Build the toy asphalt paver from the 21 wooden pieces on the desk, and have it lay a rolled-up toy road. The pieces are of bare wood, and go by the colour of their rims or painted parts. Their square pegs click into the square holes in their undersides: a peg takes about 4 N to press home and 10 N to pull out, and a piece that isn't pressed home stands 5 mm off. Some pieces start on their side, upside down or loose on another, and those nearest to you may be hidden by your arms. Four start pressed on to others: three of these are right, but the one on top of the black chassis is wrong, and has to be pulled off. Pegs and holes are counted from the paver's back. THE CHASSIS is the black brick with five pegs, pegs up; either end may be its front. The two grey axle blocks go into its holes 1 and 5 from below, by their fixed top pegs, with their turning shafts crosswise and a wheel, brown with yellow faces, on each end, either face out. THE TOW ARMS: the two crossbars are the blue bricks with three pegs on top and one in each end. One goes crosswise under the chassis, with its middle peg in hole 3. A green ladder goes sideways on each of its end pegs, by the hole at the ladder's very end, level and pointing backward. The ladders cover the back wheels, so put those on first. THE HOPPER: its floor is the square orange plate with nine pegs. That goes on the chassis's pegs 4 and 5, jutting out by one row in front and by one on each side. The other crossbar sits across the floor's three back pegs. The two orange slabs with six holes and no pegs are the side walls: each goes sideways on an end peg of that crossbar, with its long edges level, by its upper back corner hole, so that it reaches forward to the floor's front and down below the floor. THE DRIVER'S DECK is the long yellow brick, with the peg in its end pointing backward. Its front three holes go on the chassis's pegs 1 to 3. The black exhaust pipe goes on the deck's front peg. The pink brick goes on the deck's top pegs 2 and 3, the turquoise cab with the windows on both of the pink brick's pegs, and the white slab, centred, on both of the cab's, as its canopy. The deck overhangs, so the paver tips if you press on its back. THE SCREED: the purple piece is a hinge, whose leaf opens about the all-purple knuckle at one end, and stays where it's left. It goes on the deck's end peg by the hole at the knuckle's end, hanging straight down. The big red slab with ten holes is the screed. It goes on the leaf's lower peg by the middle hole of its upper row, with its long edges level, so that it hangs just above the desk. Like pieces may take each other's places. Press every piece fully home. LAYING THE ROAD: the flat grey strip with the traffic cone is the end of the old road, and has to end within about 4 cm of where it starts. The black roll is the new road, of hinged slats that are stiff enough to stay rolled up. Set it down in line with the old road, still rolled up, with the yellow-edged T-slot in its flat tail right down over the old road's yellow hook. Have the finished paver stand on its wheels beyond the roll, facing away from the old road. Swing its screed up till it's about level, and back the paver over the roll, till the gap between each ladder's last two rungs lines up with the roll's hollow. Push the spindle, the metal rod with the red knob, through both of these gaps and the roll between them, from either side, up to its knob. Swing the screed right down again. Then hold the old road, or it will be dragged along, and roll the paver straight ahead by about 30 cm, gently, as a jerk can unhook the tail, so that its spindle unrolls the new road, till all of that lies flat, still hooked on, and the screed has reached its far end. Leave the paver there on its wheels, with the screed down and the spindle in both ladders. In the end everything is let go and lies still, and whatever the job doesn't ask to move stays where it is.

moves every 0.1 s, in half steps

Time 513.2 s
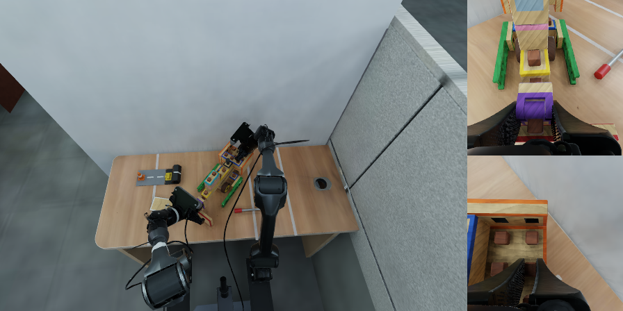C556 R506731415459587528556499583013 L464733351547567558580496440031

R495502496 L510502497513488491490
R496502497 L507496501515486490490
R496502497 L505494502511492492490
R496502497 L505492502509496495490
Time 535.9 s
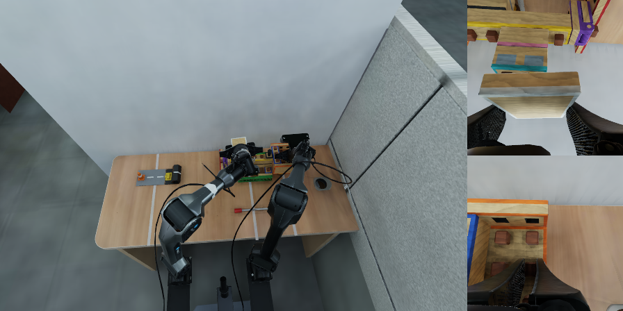C556 R564731409498586551600498506013 L507704400497564577401507490063

L536516519504510495490
L520498512506506494490
L510484506504504495490
L509482504504502495490
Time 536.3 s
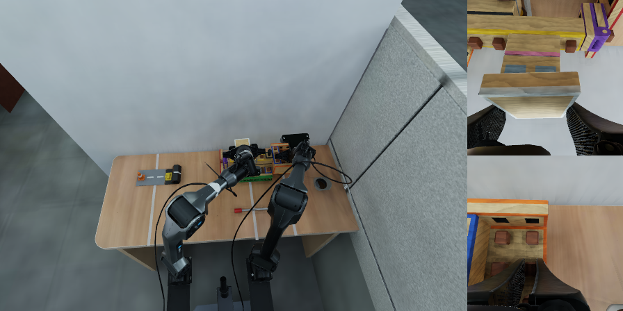C556 R564731409498586551600498506013 L510707402499564577401508492063

L506482503504502495490
L506480503504502495490
L506482503504502495490
L506482503
L504486503
L503488501
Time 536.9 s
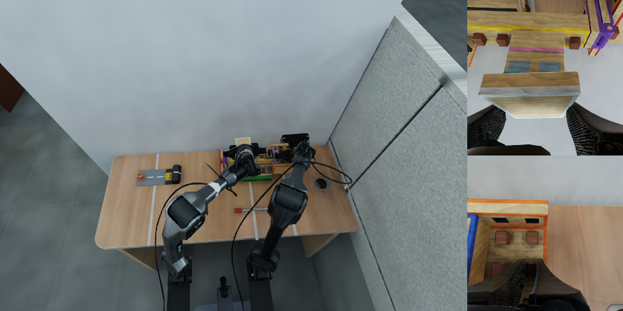C556 R564731409498586551600498506013 L511706402500563578401509493063

L500492500
L500494500
L499496498
hold
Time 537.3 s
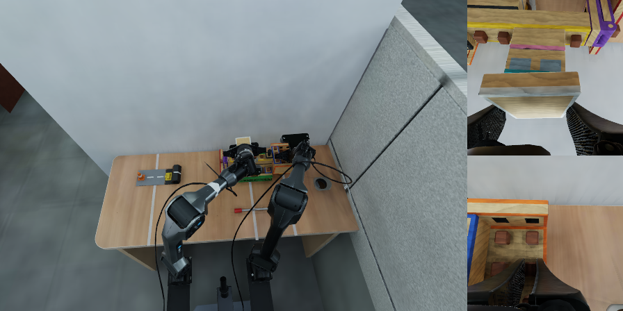C556 R564731409498586551600498506013 L511705402500563578401509493063

hold
hold
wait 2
L499504503503502501490
L500506504506504499490
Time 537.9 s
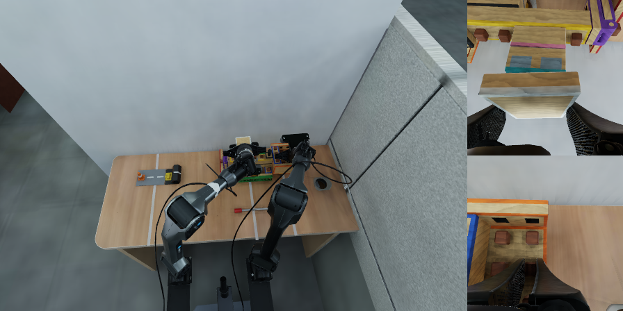C556 R564731409498586551600498506013 L511705402501562579401510493063

L499506503505504497490
L498508501
L496506500
L494506501
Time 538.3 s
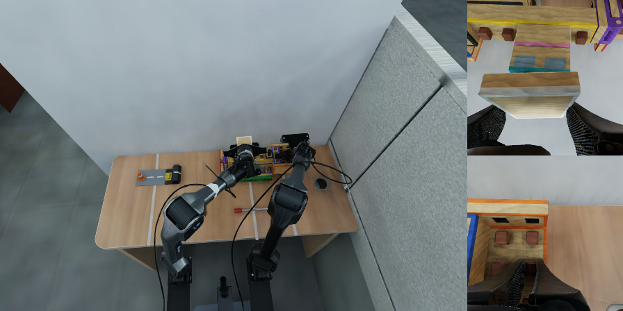C556 R564731409498586551600498506013 L512705402503560580401512495063

L494506501
L496506500
L496504500
hold
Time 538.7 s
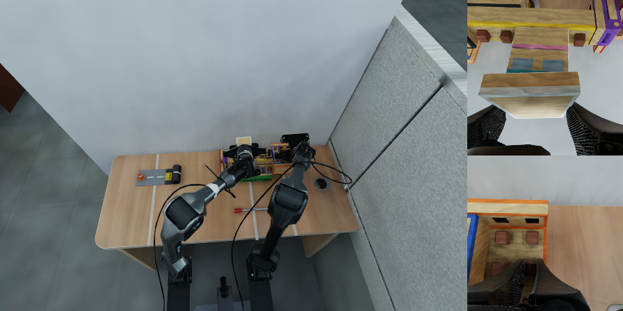C556 R564731409498586551600498506013 L511706402503560580401511495063

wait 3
L498504501
L496506502500498500490
L496516500498498501490
L497522499496498502490
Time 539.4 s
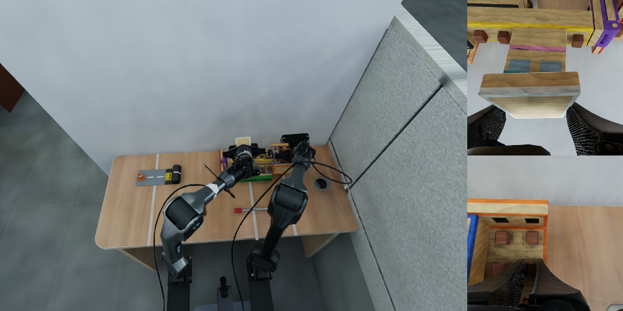C556 R564731409498586551600498506013 L511706402503560580401511495063

L499520498
L500514500
L501512502
L505512504
L506512506
L508510507
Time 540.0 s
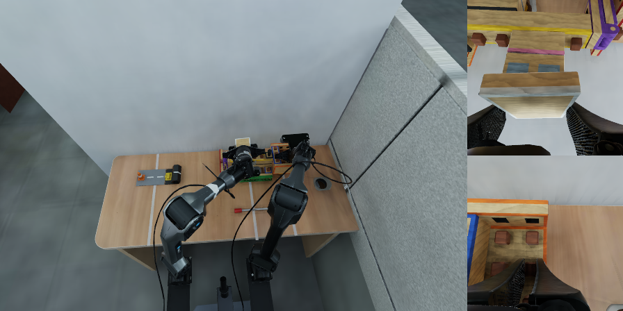C556 R564731409498586551600498506013 L510707402502561579401511494063

L509510509
L510510510
L510510510
L509512509
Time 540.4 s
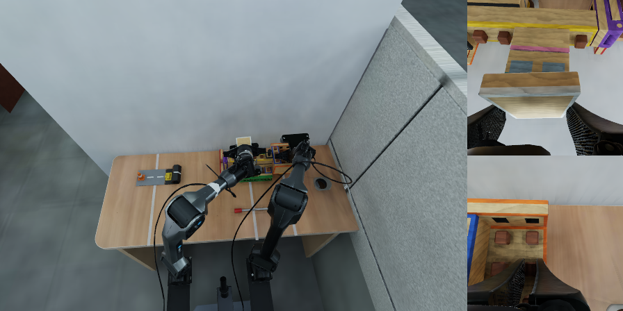C556 R564731409498586551600498506013 L511707403502560580401511495063

L509512509
L508508507494498506490
L506506506488500511490
L502506504485500515490
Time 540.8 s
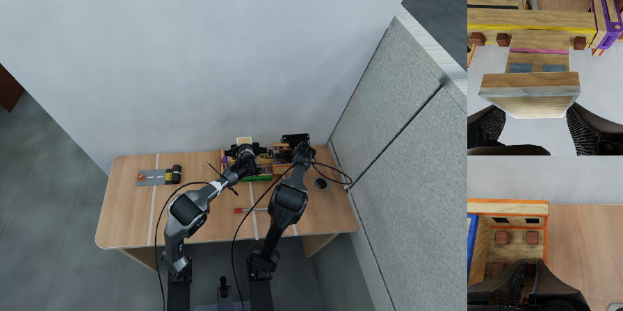C556 R564731408499586550600499505013 L512708404500563578400508494063

L501506502484500516490
L501506502488500511490
L500506500492500507490
L500508500
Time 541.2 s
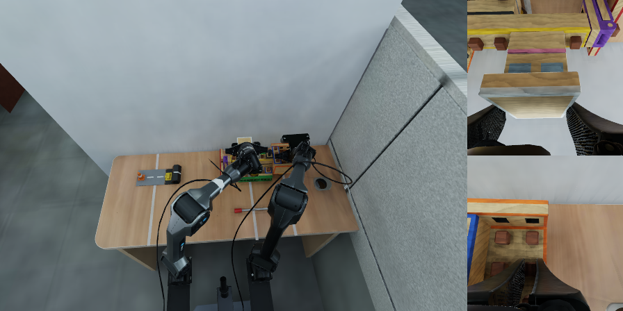C556 R564731408499586550600498506013 L512707404498567575400502495063

L500508500
L501506502
L501506502
L500506500
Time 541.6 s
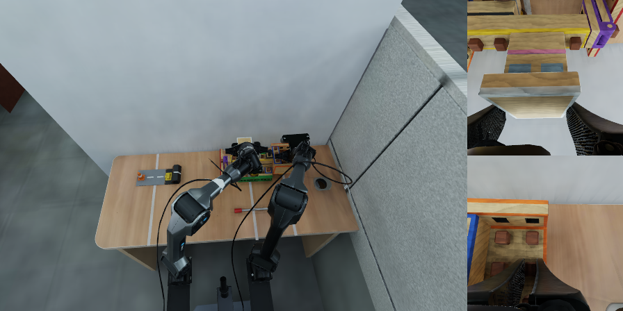C556 R564731408499586550600498506013 L512708404497567574400502494063

L500506500
hold
hold
hold
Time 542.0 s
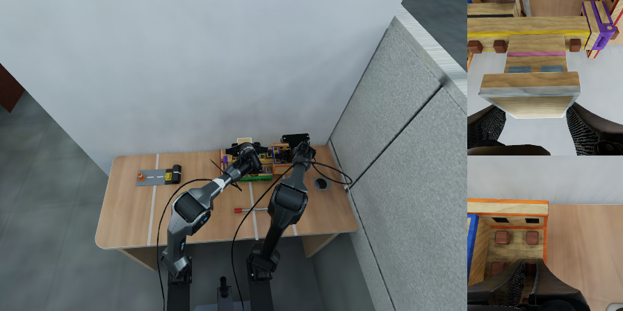C556 R564731408499586550600498506013 L512708404497568574400502494063

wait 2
R497510495496500502490 L496538493490496503490
R494522489492498502490 L491578484481494506490
R492532486489498504490 L486606474471492509490
R491540480485498506490 L483634464461488512490
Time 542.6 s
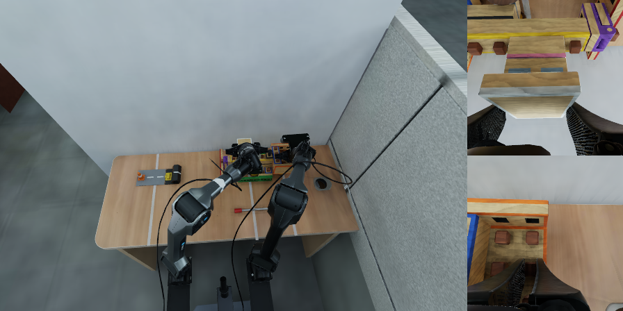C556 R564731408499586550600498506013 L512709404497568573400502494063

R491540480487498505490 L482626467464490513490
R492538481487498505490 L483616468468490513490
R492538481487498505490 L483614468470490512490
R492538481487498505490 L483614468470490512490
R496516493495500503490 L493546488489496506490
R499494503502502499490 L502478508511502499490
R499494503 L503486505509502500490
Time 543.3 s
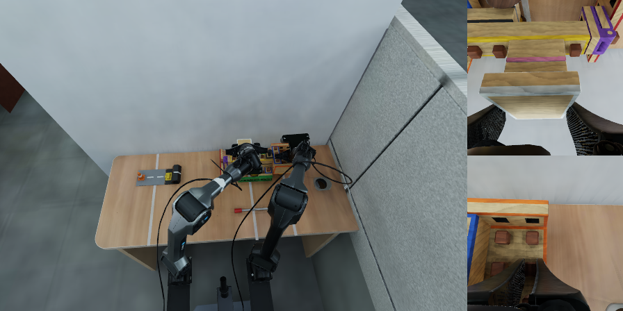C556 R564731408499586550600498506013 L512710404496569572400501494063

L501496502
hold
hold
hold
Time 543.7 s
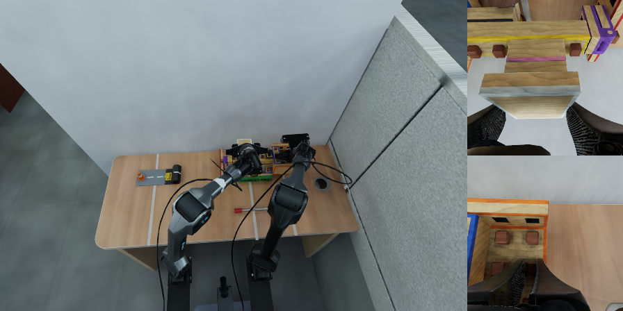C556 R564731408499587550600498506013 L512710404496569573400501494063

hold
hold
hold
hold
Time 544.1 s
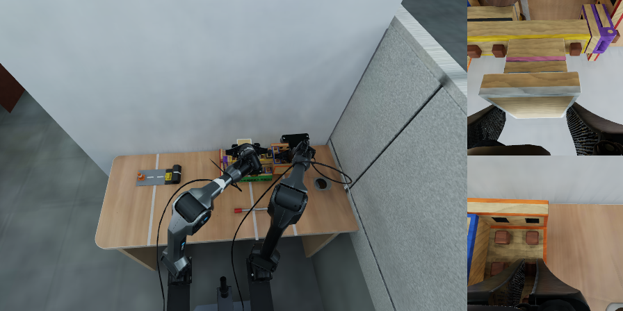C556 R564731408499587550600498506013 L512710404496568573400501494063

hold
L501498502499500498523
L501498502499500498523
L501498502500500500519
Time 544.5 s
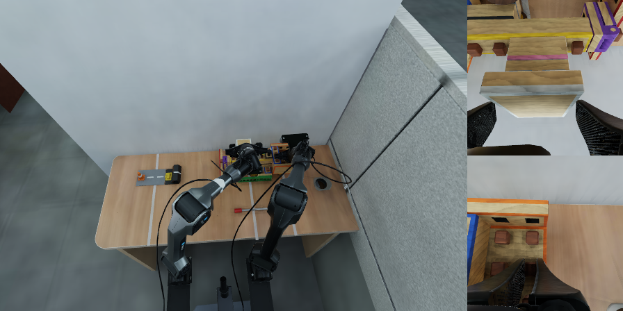C556 R563731409499587550600498506013 L512710404496568574400502494083

hold
R506500499
R508498498
R506498499
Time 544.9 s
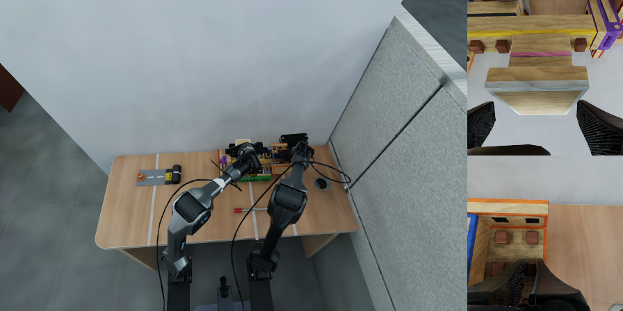C556 R563731409498587550600498507013 L512709405497567574400502494084

R504498500 L499504498
R504498500 L498504496
R504498500 L498490480
R504498500 L498474462
L497458431490488478500
L492448406482476458500
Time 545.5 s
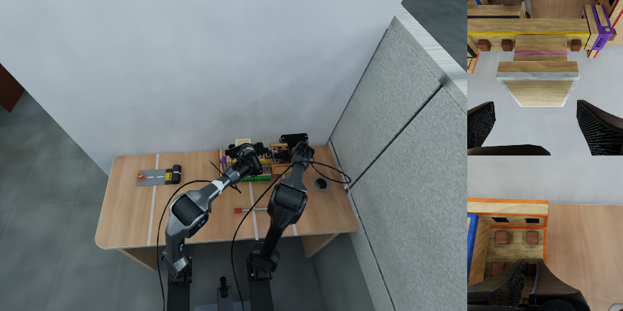C556 R563731408498587550600498506013 L512704400497568573401506491084

L486458394472460431500
L482472391464450417500
L481486394460446410500
L480490397458442407500
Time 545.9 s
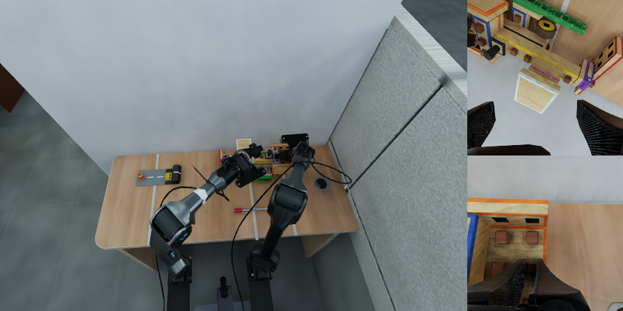C556 R564731408499587550600498506013 L509698383512578561418542461084

R494500501 L477530403449438419500
R488500502 L483566409443436429500
R474500503500496500490 L490602419438440445500
R461500503 L492620427438444456500
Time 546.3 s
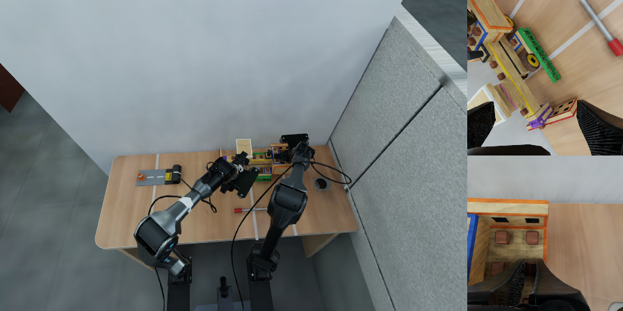C556 R563731408498587550600499506013 L505706370522587544451549428084

R442500502501494502490 L492624431438446461500
R425498504501494502490 L491624434439448463500
R417498502 L492624436439446463500
R416498500 L492624436438446465500
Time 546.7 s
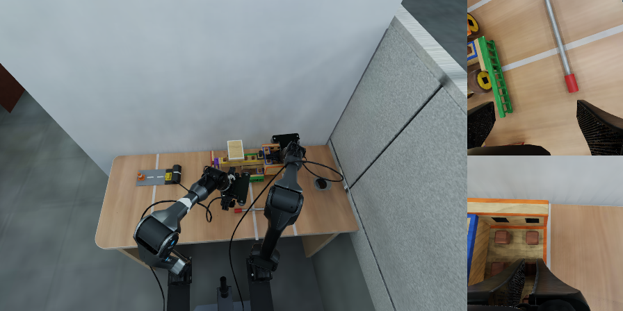C556 R552732408496587549600499509013 L502728358531594517487521403084

R418498499 L496606447448454471500
R421498497 L498586458458464477500
R431498499 L501550477476478486500
R441498500 L503524489489488492500
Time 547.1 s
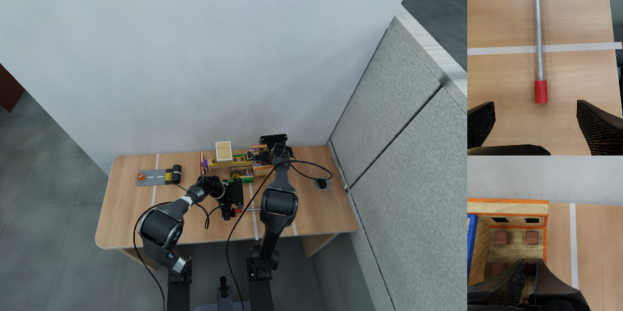C556 R542731407496588548599499510013 L501740352539592503506500400084

R459498504 L503510496497494495500
R471496505 L501506497
R483498507 L501506497
R490498507 L499506498
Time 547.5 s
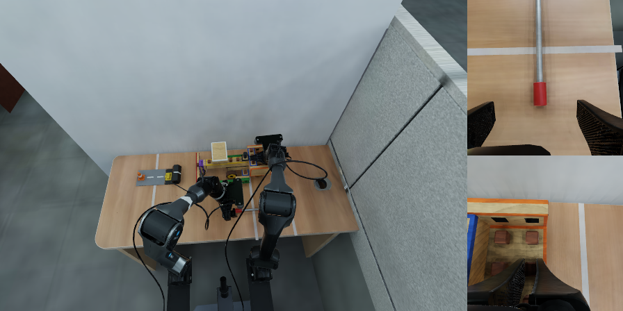C556 R537731406496588548600499510013 L501741352540591502508499400084

R492498507 L499506498
R492498507 L499504498
R492498507
R495498507
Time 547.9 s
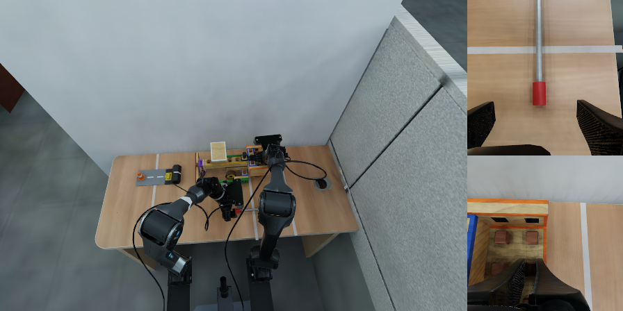C556 R536731406496588548600499510013 L501742352541591503509499400084

R498498508
R499498507
R499498507
R499498507
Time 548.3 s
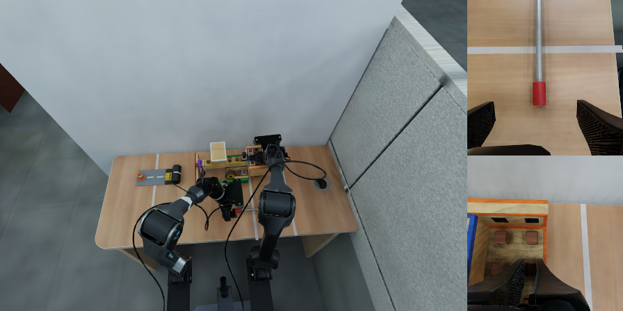C556 R536731406497587549600498510013 L501742352541591503509499400084

R500498504
R502498504
R502498504
R502498504
R502498504
R502498504
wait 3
L502508499500500500469
L503516501500500500469
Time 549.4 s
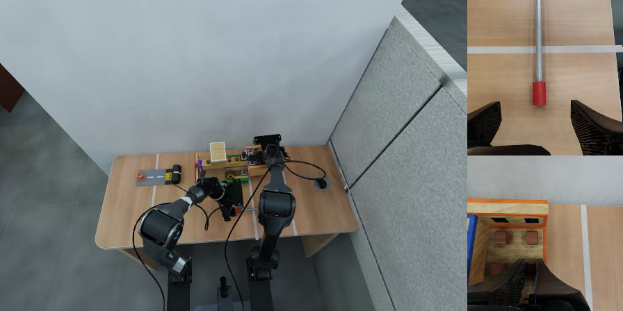C556 R535731407497587549599498510013 L501742352541591503509499400064

L507530501500500500482
L511540499
L515546499
L520546498
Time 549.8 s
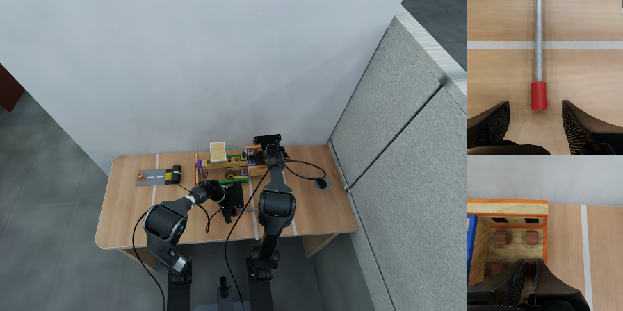C556 R535731407497587549599498510013 L502748352541591503510499400054

L521538500
L518530499
L513518500
L508510498
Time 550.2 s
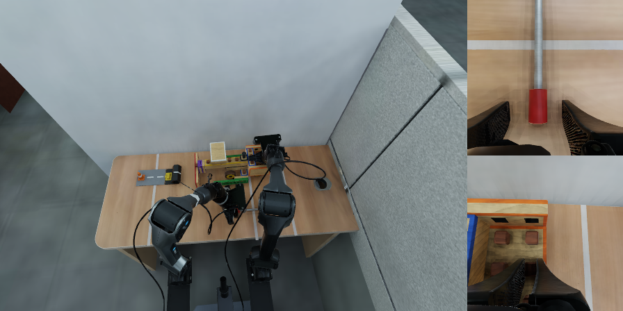C556 R535731407497587549599498510013 L504753352541591503510499401054

L505504497
L503502496
L503502496
L503502496
L503502496
hold
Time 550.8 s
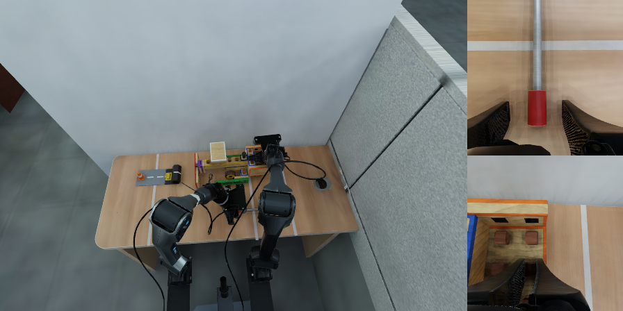C556 R535731407497587549599498510013 L504753352541591503509499400054

hold
hold
hold
L500500500500500500460
L500500500500502500460
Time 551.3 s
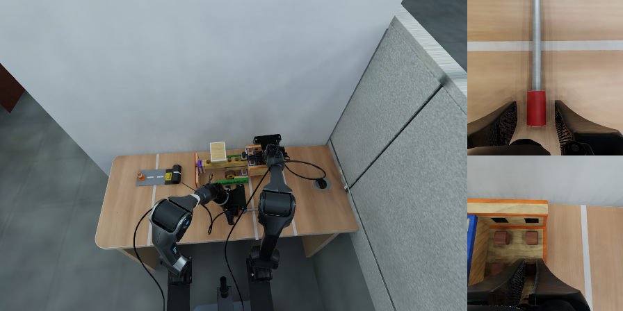C556 R536731407497587549599498510013 L504753352541591503509499400040

L500500500500500500460
L500500500500500500480
L500498500500500500483
L500500500500500500483
L500500500500500500483
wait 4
L500474500
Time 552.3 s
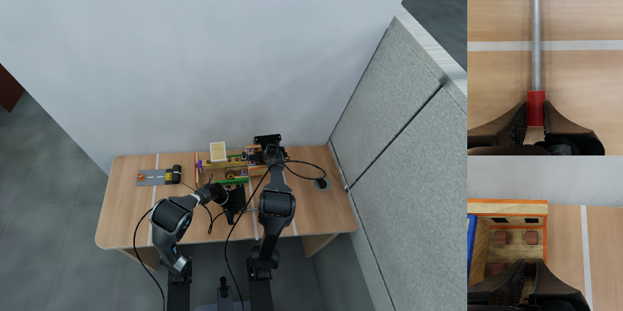C556 R536731407497587549599498510013 L504753352541591503509499400017

L500448500
L477428487500468500490
L456418474502438499490
L442430465501420497490
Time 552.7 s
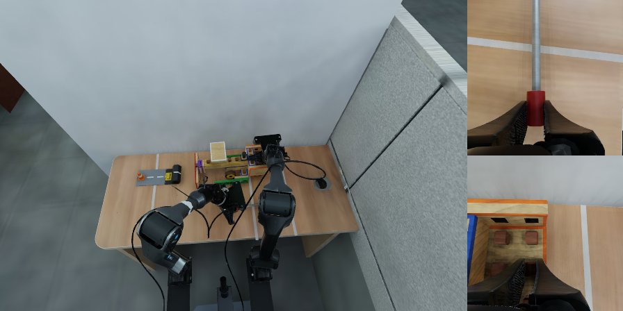C556 R536731407497587549600498510013 L501743349540591511528500404017

L438448461499416498490
L441460466501420497490
L444462471504422498490
L445472475504426498490
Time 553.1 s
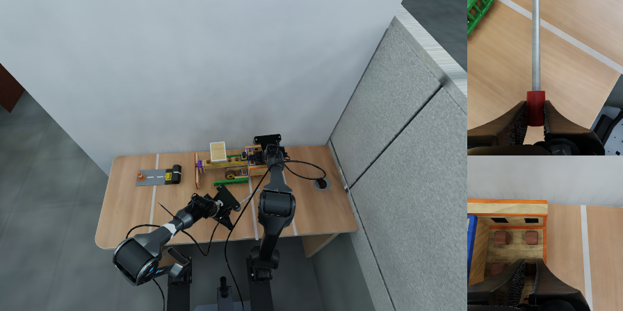C556 R536731407497587549600498510013 L491737342531591527566499425017

L444482473502426499490
L444496473502428499490
L444504473502428499490
L443510474504426498490
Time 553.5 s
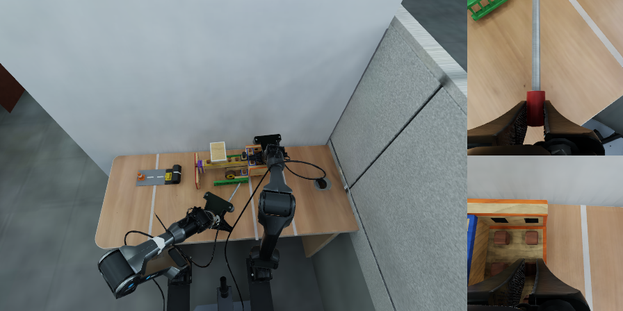C556 R536731407497587549600498510013 L483737337518591536590499456017

L440512473504424498490
L436514471504416500490
L431516469504412500490
L448532480506434499490
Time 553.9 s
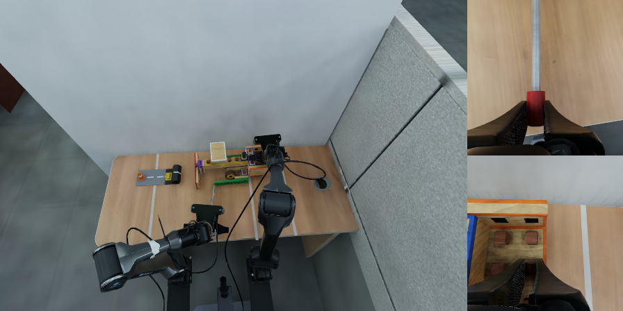C556 R536731407497587549600498510013 L474741330501591540600500499017

L466548491506458499490
L485536501506484499490
L499518507505496497490
L505502509
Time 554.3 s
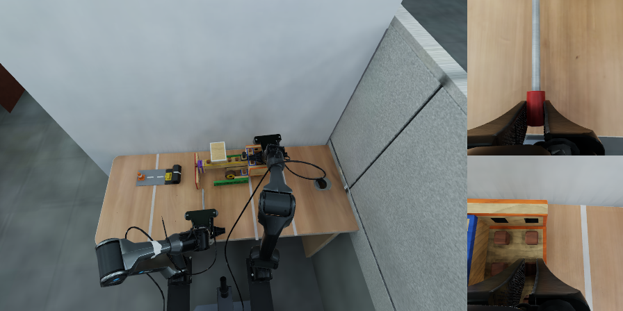C556 R536731407497587549600498510013 L470746329497591542599498511017

L505498509
L502498508
L499498507
L498498505
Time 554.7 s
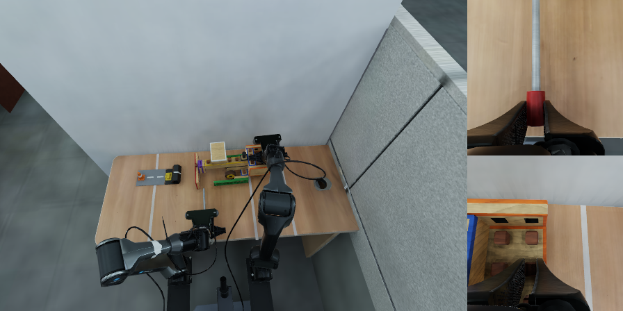C556 R536731407497587549600498510013 L471746329497590543599498511017

L499498503
hold
hold
hold
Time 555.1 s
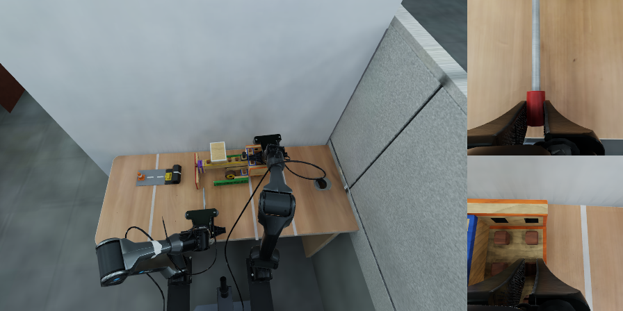C556 R536731407497587549600498510013 L471746330497590543599498511017

L505510497501498502490
L510520493
L506518524
L500510555
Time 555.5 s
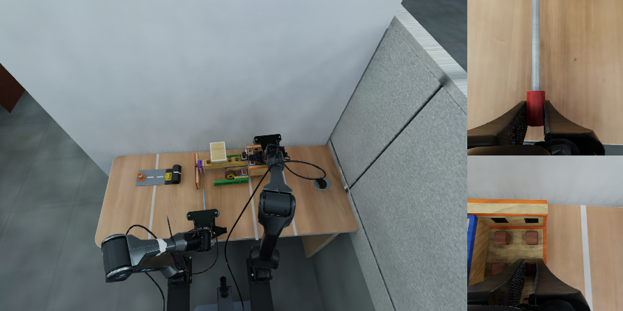C556 R536731407497587549600498510013 L471748331495590543599499513017

L498502560
L501496570
L504494579
L504492571
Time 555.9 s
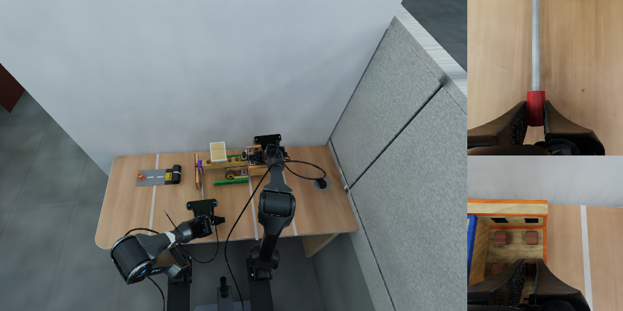C556 R536731407497587549600498510013 L469749342493591542599501514017

L504492575504506498490
L503492580
L502492572
L503492576
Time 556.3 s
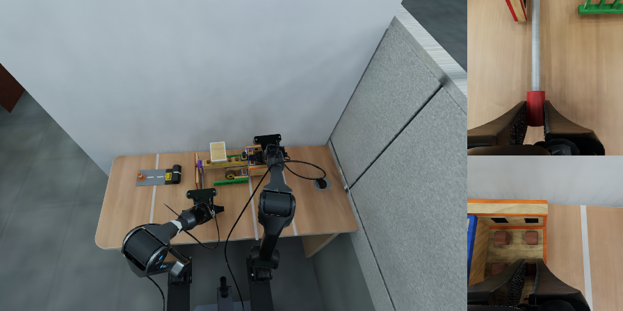C556 R536731407497587549600498510013 L468749352494590542599501513018

L502492583
L503492573
L505492563
L505492554
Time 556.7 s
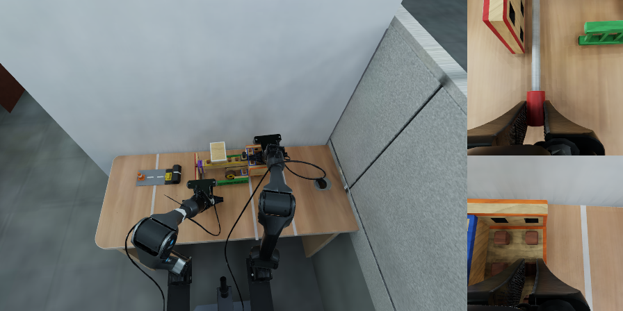C556 R536731407497587549600498510013 L467749363494591542599502511018

L499492539
L493490524
L481490511
L472490506
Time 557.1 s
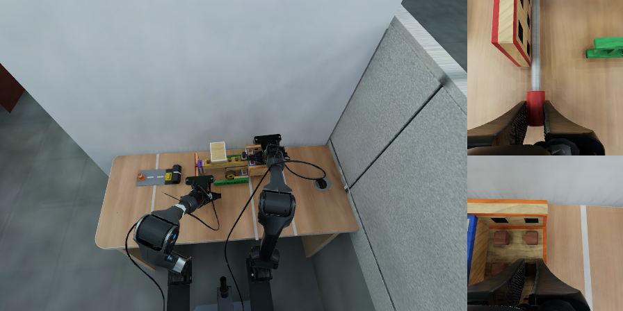C556 R536731407497587549600498510013 L464749366494591542599502511018

L465486503
L463482499
L462478498
L462474498
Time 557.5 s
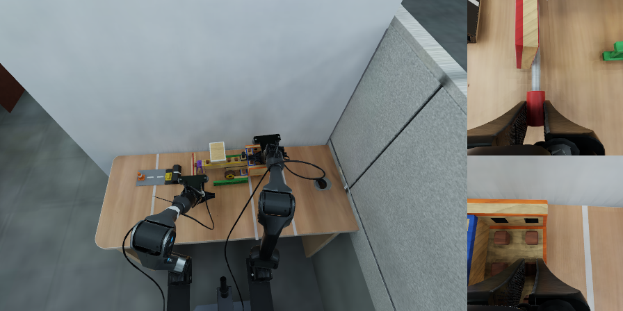C556 R535731407496587549599498510013 L458748366495591542599501510018

L463470499
L464466497
L467462498
L470456498
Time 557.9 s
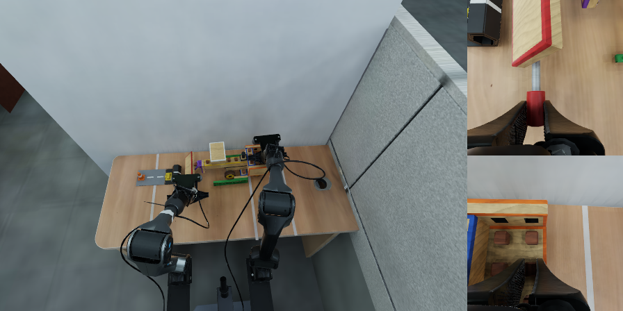C556 R535731407496587549599498510013 L452744365496591542600501510018

L475450500
L478448501
L483444502
L489442504
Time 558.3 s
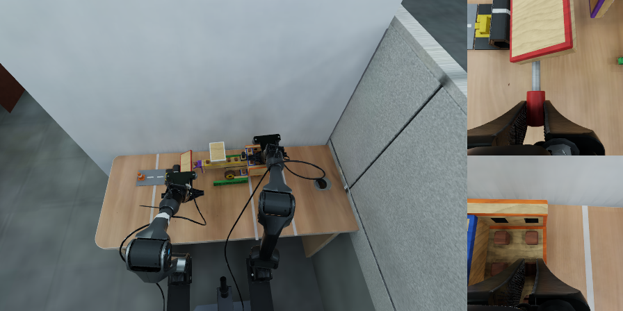C556 R535731407496587549599498510013 L448738364495591540600501510018

L494446506
L497452506506498499490
L500464509506498499490
L503472510506498499490
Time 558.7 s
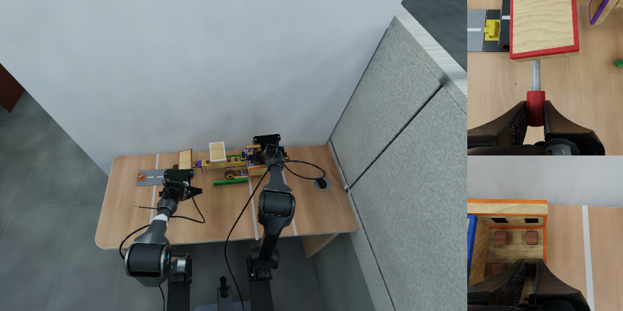C556 R535731407496587549599498510013 L447734364495592540599501511018

L503476510508498498490
L503478510508498498490
L503478510508500498490
L503478510508500498490
